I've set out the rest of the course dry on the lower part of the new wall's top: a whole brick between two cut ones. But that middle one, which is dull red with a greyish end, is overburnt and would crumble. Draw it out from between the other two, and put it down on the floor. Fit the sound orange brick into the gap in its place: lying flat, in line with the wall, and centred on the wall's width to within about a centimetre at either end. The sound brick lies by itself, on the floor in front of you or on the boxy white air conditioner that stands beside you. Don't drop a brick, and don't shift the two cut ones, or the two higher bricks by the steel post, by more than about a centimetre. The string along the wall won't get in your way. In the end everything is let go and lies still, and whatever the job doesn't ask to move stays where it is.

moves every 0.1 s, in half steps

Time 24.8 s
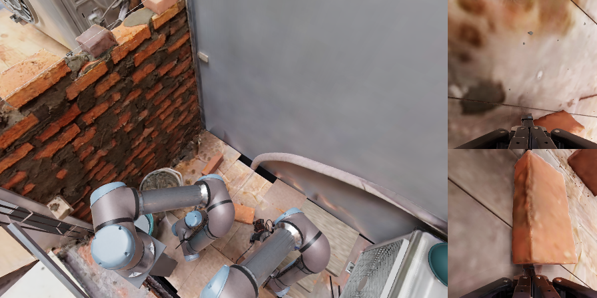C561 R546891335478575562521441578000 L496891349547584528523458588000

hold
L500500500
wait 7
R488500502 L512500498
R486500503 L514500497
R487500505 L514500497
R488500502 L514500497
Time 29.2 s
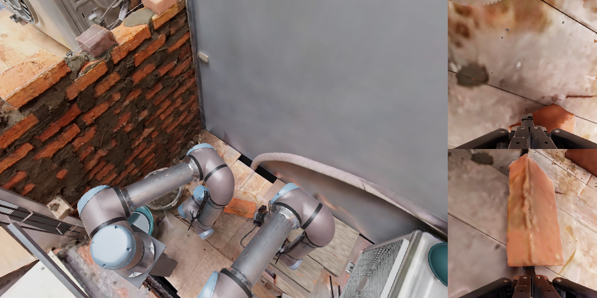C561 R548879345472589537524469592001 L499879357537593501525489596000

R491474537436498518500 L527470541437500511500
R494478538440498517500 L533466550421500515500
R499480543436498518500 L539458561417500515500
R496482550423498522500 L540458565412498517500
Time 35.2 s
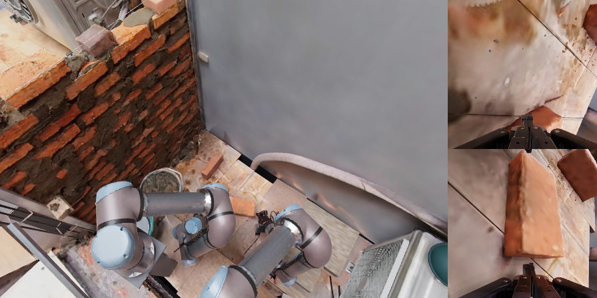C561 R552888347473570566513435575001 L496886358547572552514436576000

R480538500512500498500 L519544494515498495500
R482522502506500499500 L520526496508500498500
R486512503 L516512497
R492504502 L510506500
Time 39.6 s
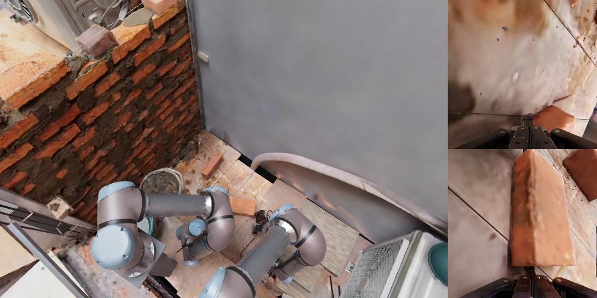C561 R549891348474573564513437577001 L499890358545573551513437577000

R489474508459498509500 L516470507458502505500
R488472511455498509500 L516468509454502506500
R488470513453498510500 L517466511452502504500
R488470513451498510500 L515464513452502504500
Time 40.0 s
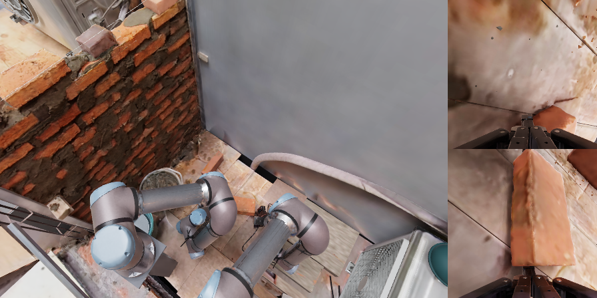C561 R549887350471583548515454588001 L499887359542583536516455588000

R489470515451498510500 L515464515452502504500
R489470515451498510500 L516464517452502504500
R489472517451498510500 L516466519452502504500
R490472519451500510500 L517466521450502504500
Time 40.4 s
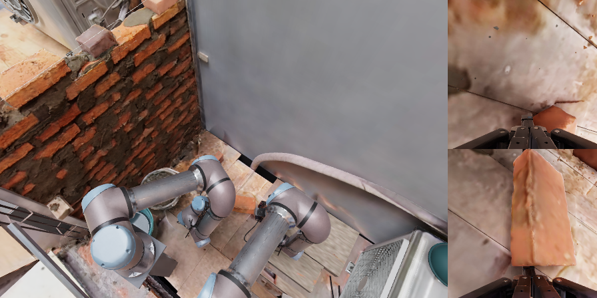C561 R550884352468590530516474595001 L500884361540590518517474595000

R488474521451500510500 L517468523452502504500
R490476522453500510500 L517468523452502504500
R490478522457498509500 L517472523456500503500
R490480522461498508500 L517474521460500504500
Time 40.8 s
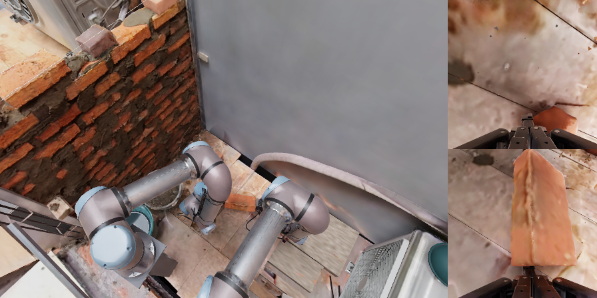C561 R550882354465593514516491598001 L500882363537593502517491598000

R489484517471498508500 L516478517472500502500
R488488513481500506500 L515484513482502500500
R487492507491500504500 L514488509489502498500
R489496504 L514490507495502497500
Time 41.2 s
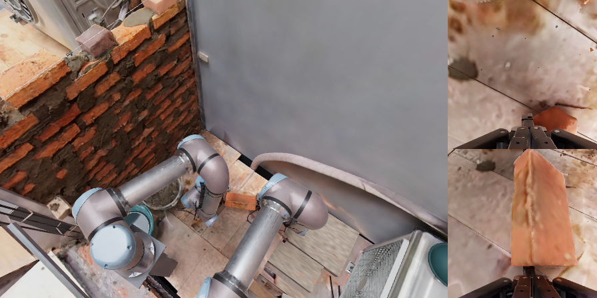C561 R550880355463593503516503599001 L500880365535593491517504598000

R489498504 L515490505
R488498502 L515492503
R488498502 L515492503
R488498502 L515492503
R488498502 L515492503
R488498502 L515492503
R488498502 L515492503
R488498502 L515492503
R489496506495498503500 L516490507493500497500
R490494510491498504500 L516488509487500499500
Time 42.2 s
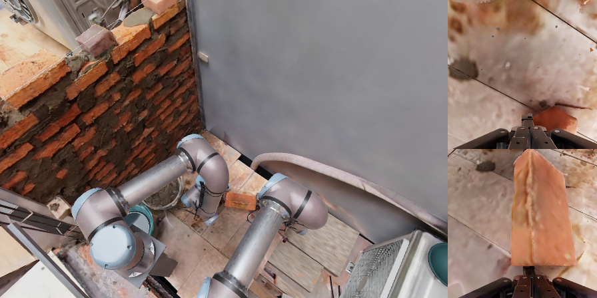C561 R550880356463593502516504599001 L500880365535593489517505598000

R491492516487498505500 L515484515480500500500
R492490520483500506500 L517482521472502502500
R491488526487500505500 L518482525464502502500
R492486530489500504500 L518480529458502503500
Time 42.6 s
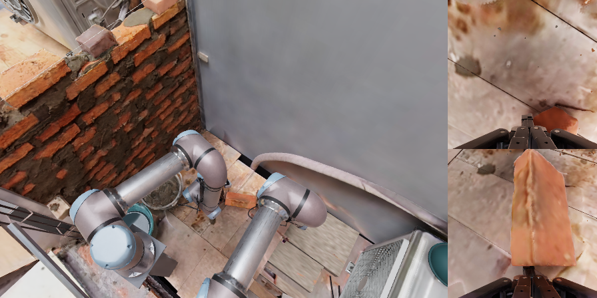C561 R550879357462593496516511598001 L501879366533592479517516597000

R492486532495500503500 L519480533456502503500
R493488534 L518480535454500504500
R493490536 L518482537454500504500
R493492536 L518482537454500504500
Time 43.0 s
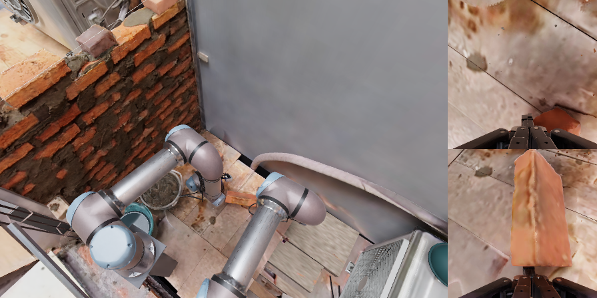C561 R551878360462592494516512598001 L501878370530587461517535592000

R493492534 L515484532464500504500
R492492540 L514486530466500503500
R489496537 L514490526470500502500
R488498531 L514492526470500502500
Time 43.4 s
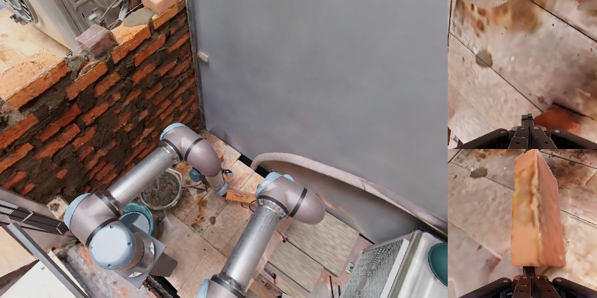C561 R552877364462592495516512598001 L502877373528582450516547587000

R487500523 L514494518476500501500
R486502519 L513496516478500501500
R485504515 L512498516480500502500
R485504515 L512498516482500502500
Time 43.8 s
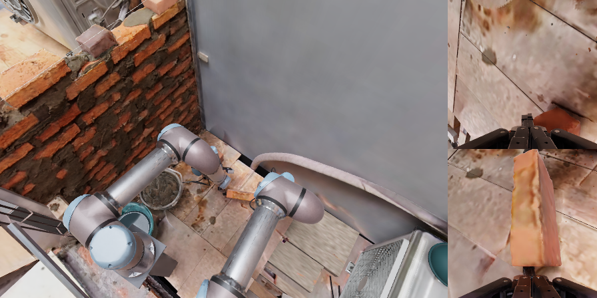C561 R553877367462593495516512598000 L503876376527576441515557581000

R484506513 L512498516482500502500
R482506512 L511500514485500499500
R482506512 L509500512487500499500
R483508516 L509500512491500498500
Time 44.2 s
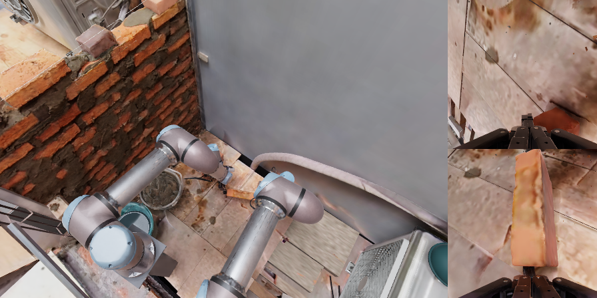C561 R553877369463593495516512598000 L503876378526573436515562577000

R481508514 L508500511492500500500
R480508510 L508502509494500499500
R480508510 L508502509
R480508512 L508502507496500499500
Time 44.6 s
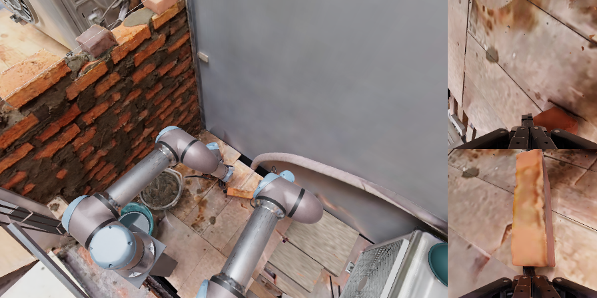C561 R553877370463593495516512598000 L504876379526571435514564575000

R478508511 L507502505
R477506507 L507502505
R477506507 L509502504
R477508507 L509502504
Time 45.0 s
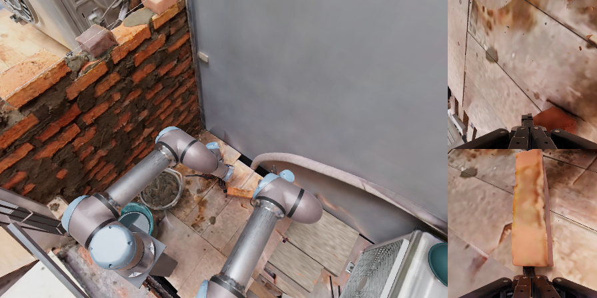C561 R554877371463593495516512598000 L504877380525571434514565575000

R477508509 L509502506
R479508506 L512502508498500498500
R479508506 L514502507
R478508505 L512502508
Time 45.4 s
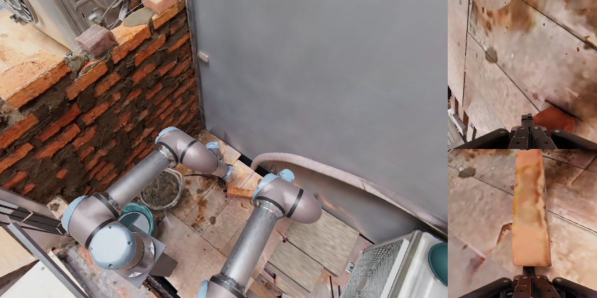C561 R554878372463593495516512598000 L504877381525570434514565574000

R479508506 L511502506
R478506505 L511502506
R478506501 L511502504
R477504499 L511500502
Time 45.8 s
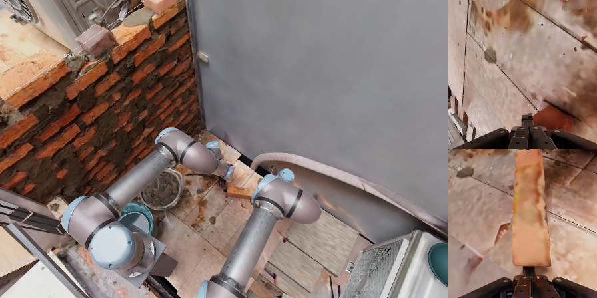C561 R554878373463593495516512598000 L504877381525570433514566574000

R477504499 L508500500
R477504497 L508498500
R477504497 L508498498
R477504497 L508498498
R479504496 L510498498
R479504496 L510498498
R479504496 L510498498
R479504496 L510498498
R479504496 L510498498
R492504493 L498498500
R506502491 L488496502
R523476475 L484478503505498495514
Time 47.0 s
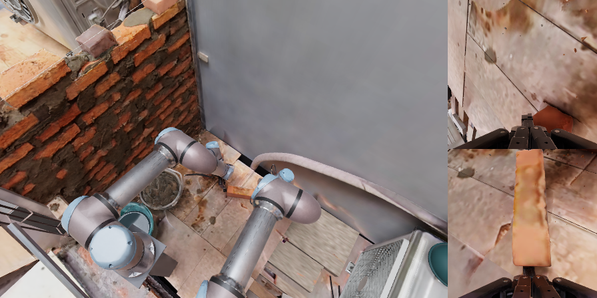C561 R553878373462592495516512598000 L503877381525570433515566574000

R541450461 L481462506511498494500
R561408440503492493500 L485438507521496492513
R577372431508484482500 L489422506529496490512
R576366425515466464500 L505410505538496486512
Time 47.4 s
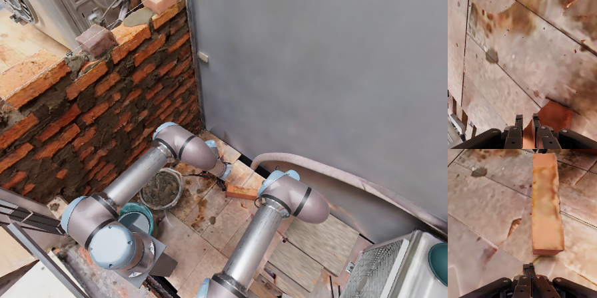C561 R559869366464593494513511599000 L502871382529574439516559579014

R574368425524450450500 L515404505545494482512
R571376428530438437500 L537422500549494481527
R568382433532430430500 L551442501551494481527
R564386437533426426500 L565464499551494481531
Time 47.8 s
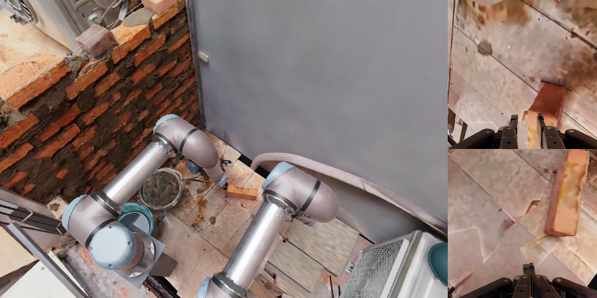C561 R568855357488599500490499600000 L505862382536582455518541589032

R563386440535424423500 L575480498551494481529
R561386442535424423500 L578490500549494479529
R561386442536424421500 L580496500547494480527
R558388445535428425500 L571504495543494483524
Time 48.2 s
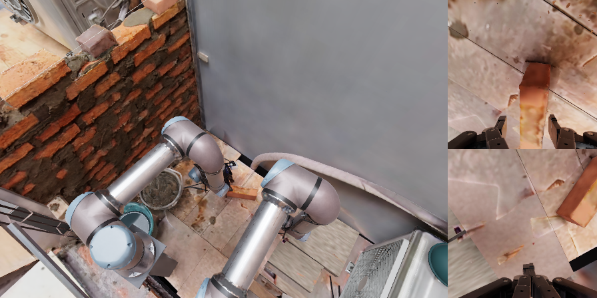C561 R576842350517597516458493590000 L515860383544586474518520596061

R556392445534430427500 L564506495540496485522
R545412450526442439500 L554506495532496487516
R536428458522452448500 L544506495527496490515
R524450470515468464500 L530506496519498492506
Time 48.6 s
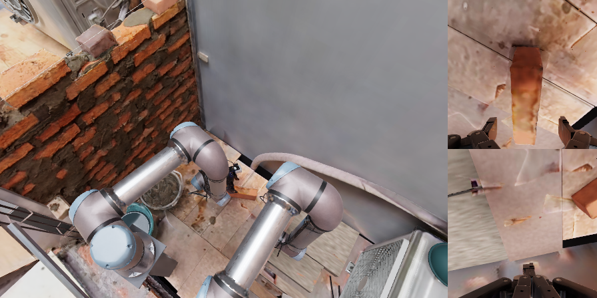C561 R582831345536587535435497576000 L522860383549586488517504598080

R514470481510480478500 L517506494511498496505
R506484489504490489500 L507504496506500499500
R501494494501496496500 L501504496
L497504496
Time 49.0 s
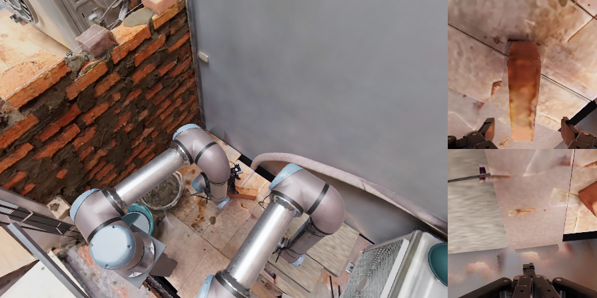C561 R583828343539583539430499571000 L524860383550586491517500599083

L497504496
L497504496
L498504498
L498504498
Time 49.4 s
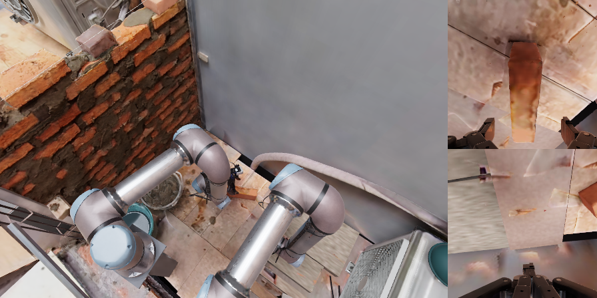C561 R583828343539583539430500571000 L524860382550586491517500599083

hold
hold
hold
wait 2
L508514500500500500495
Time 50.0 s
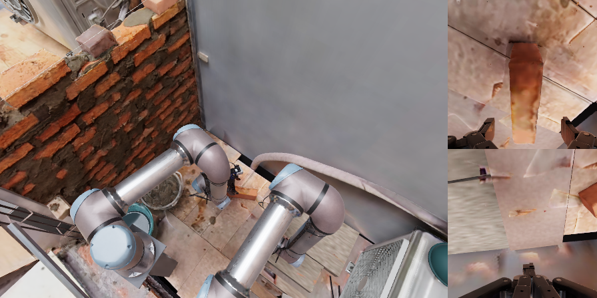C561 R583828343539583539430499571000 L524861382550586491517501599083

L516532497500500500495
L525554495502500500488
L535570491502500502488
L537574490502500502492
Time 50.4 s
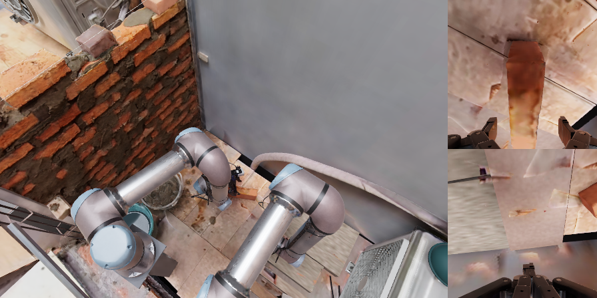C561 R583828343539583539430499571000 L526866382550586491517500599074

L537570490500500502492
L533562493
L529554494
L522538495
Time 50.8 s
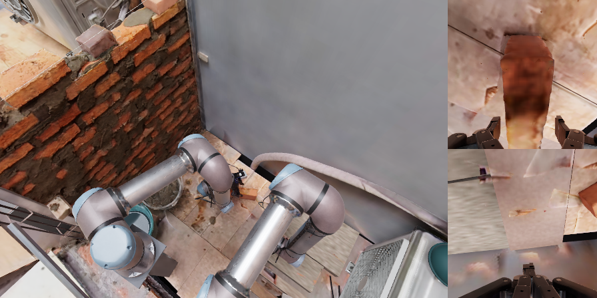C561 R583828343539583539430499571000 L530874381549587491517500599070

L514524497
L507514496500500500460
L504506497500500500460
L502504498500500500460
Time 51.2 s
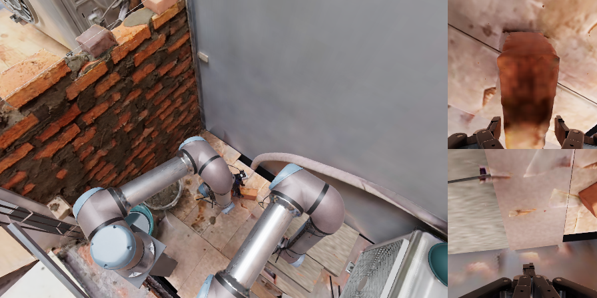C561 R583828343539583539430499571000 L532876381549587491517500599062

hold
L500498500500500500460
L498498500500500500460
L498498500500500500460
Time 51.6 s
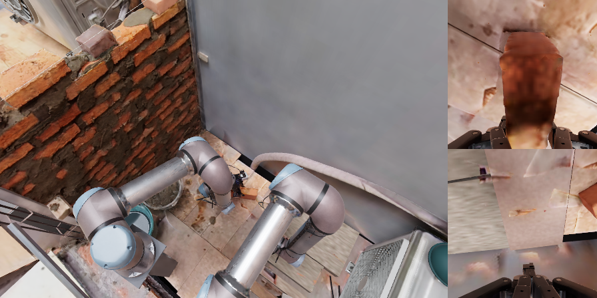C561 R583828343539583539430499571000 L532877380549587491517500599048

L498498500500500500460
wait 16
L502474502
L502448502
L500400502
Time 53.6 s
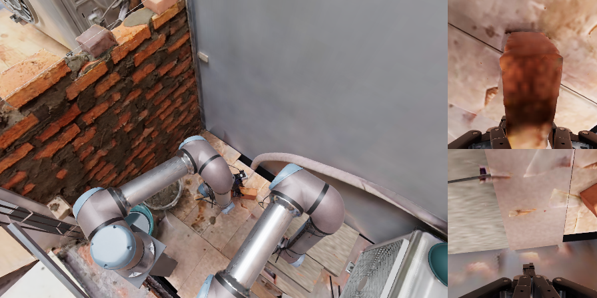C561 R583828343539583539430499571000 L531874380549587491517501599048

L501358504
L493324506504496499490
L488300509506492499490
L478288513508486498490
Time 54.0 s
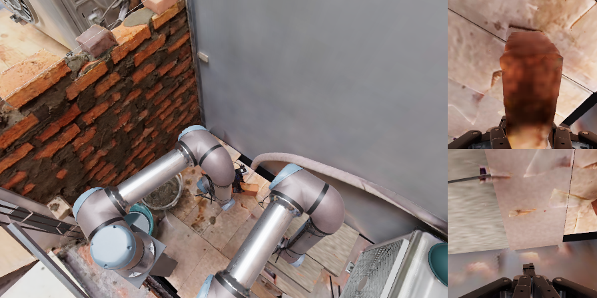C561 R583828343539583539430499571000 L531855381549587492516500599048

L470282514508480500490
L461280520510474500490
L454280524512468499490
L445282530515464501490
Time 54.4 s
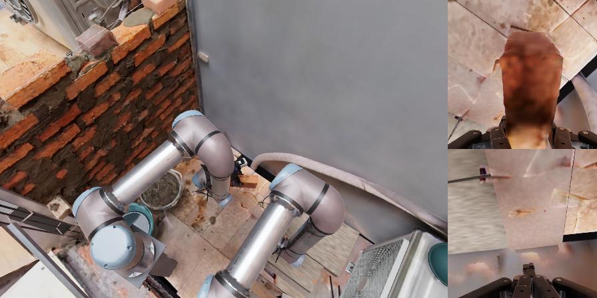C561 R583828343539583539430499571000 L527829383549587501506496600048

L438284534516458501490
L430286537519456502490
L428286538521454502490
L426288538523454503490
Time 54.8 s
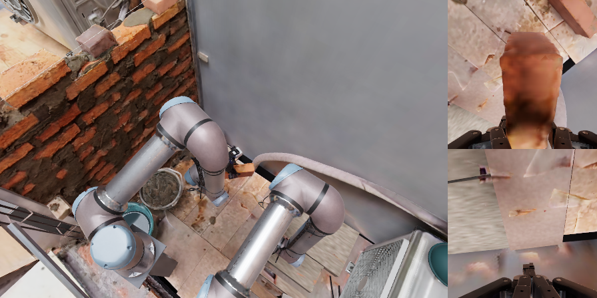C561 R583828343539583539430499571000 L518803388546587516488489599048

L425288540523454503490
L425288540526456505490
L425288542528458506490
L425290540531462510490
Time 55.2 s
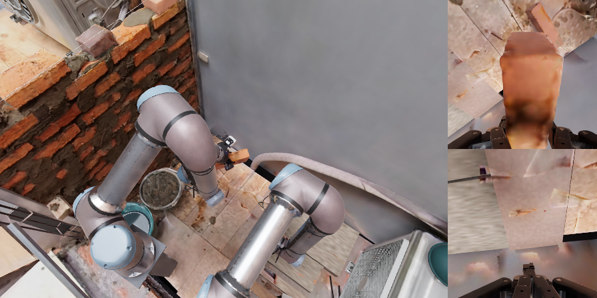C561 R583828343539583539430499571000 L510778393540586533470478593048

L425290542531464512490
L425288542534466515490
L425288542536468517490
L426288544537472521490
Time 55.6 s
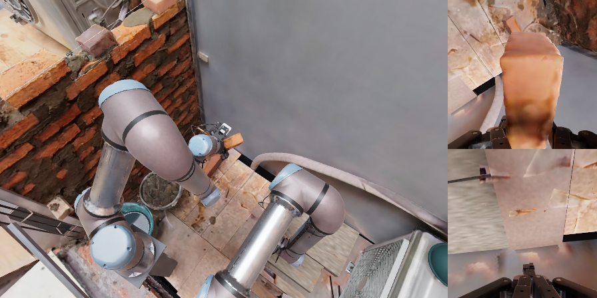C561 R583828343539583539430499571000 L501752398529582550459464584048

L426288544539474522490
L426288544540476524490
L426286544542476526490
L426286546542476526490
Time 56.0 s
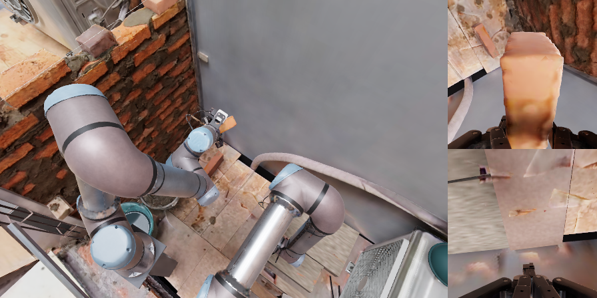C561 R583828343539583539430499571000 L492727404515575565455447572048

L426284546543478528490
L426284548543478528490
L427282550543478530490
L426284555545478531490
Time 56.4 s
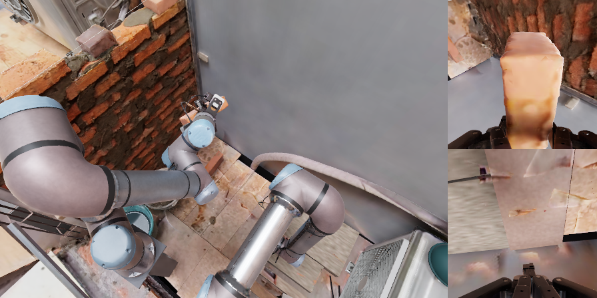C561 R583828343539583539430499571000 L483702410500563578457430557048

L425286559546478535490
L420290566549478539490
L418294575549480541490
L414300586551480547490
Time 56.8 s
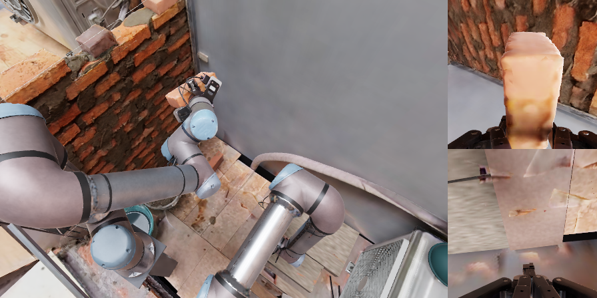C561 R583828343539583539430499571000 L474677418484545588465414538048

L410306595552478550490
L412324596550480551490
L415342593548480551490
L417366589542480546490
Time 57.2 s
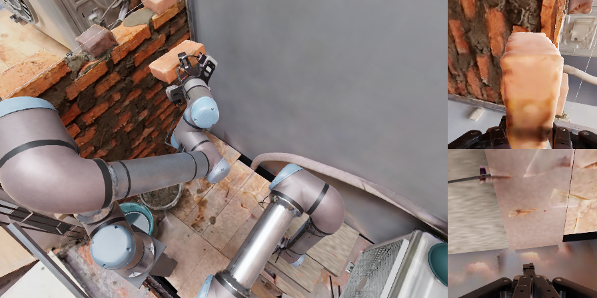C561 R583828343539583539430499571000 L464654430471521593482403516048

L416384587537482541490
L408416587529482533490
L402440590521484524490
L409466583513486516490
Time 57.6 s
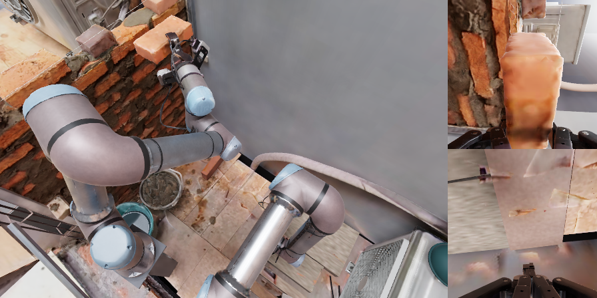C561 R583828343539583539430499571000 L453642441463503593496400502048

L418484575508490509490
L442494553503494505490
L462498535
L480500521
